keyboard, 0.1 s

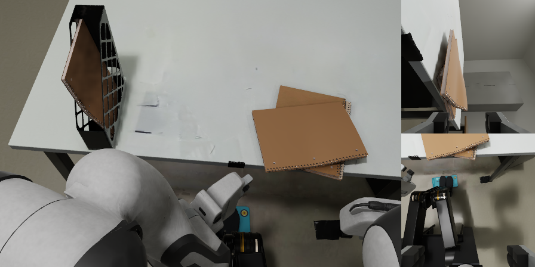R 306 568 156, 0 100 3, 99 0 -14, 77. L 109 811 352, 77 3 64, 4 -100 0, 34. Camera 887, 0 85 52, 100 0 0

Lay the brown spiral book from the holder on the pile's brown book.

-
